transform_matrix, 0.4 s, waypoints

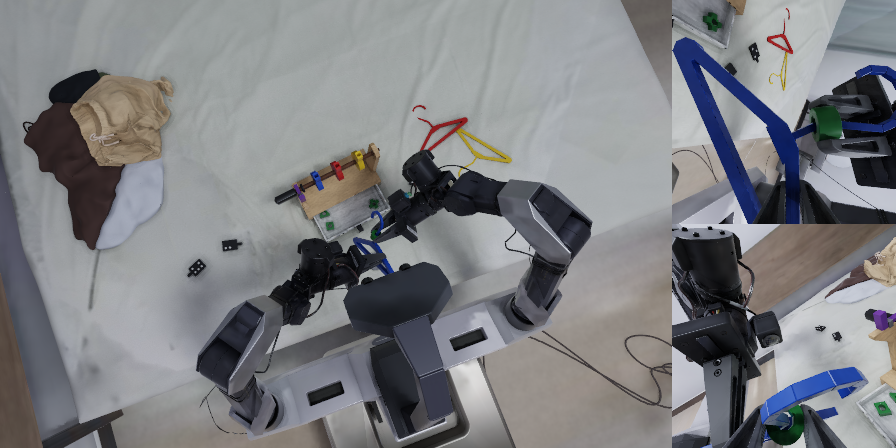R 262 -50 290, -16 87 -47, 83 -14 -54, 23. L 209 -36 286, -3 -93 -36, 37 -35 86, 9. Camera 173 82 1302, 14 -5 -99, -34 -94 0
right matrix: 0.538 0.827 -0.160 0.262 0.479 -0.144 0.866 -0.050 0.693 -0.543 -0.474 0.290; gripper: 0.023
left matrix: 0.929 0.368 -0.026 0.209 0.112 -0.348 -0.931 -0.036 -0.352 0.862 -0.365 0.286; gripper: 0.009

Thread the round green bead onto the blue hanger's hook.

right matrix: 0.539 0.827 -0.160 0.262 0.479 -0.144 0.866 -0.050 0.693 -0.543 -0.474 0.290; gripper: 0.000
left matrix: 0.993 0.112 -0.043 0.217 0.005 -0.403 -0.915 -0.035 -0.120 0.909 -0.400 0.285; gripper: 0.000
